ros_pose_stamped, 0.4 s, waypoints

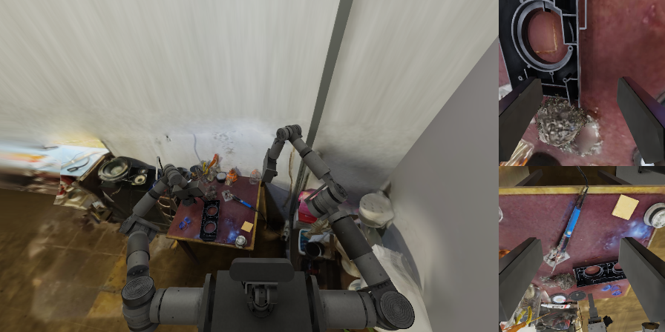R 551 -20 598, -9 26 -96, -99 9 12, 47. L 533 338 427, 1 -29 -96, -2 96 -29, 46. Camera -98 15 1470, 65 3 -76, 2 -100 -2
right_pose: {position: {x: 0.5512, y: -0.0201, z: 0.5982}, orientation: {x: -0.662, y: 0.737, z: 0.127, w: 0.052}}
right_gripper: {position: 0.0467}
left_pose: {position: {x: 0.5330, y: 0.3378, z: 0.4271}, orientation: {x: -0.011, y: 0.989, z: -0.144, w: 0.002}}
left_gripper: {position: 0.0462}

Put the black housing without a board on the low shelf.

right_pose: {position: {x: 0.5925, y: -0.0764, z: 0.5921}, orientation: {x: -0.590, y: 0.792, z: 0.145, w: 0.054}}
right_gripper: {position: 0.0464}
left_pose: {position: {x: 0.5330, y: 0.3380, z: 0.4270}, orientation: {x: -0.011, y: 0.990, z: -0.144, w: 0.002}}
left_gripper: {position: 0.0465}
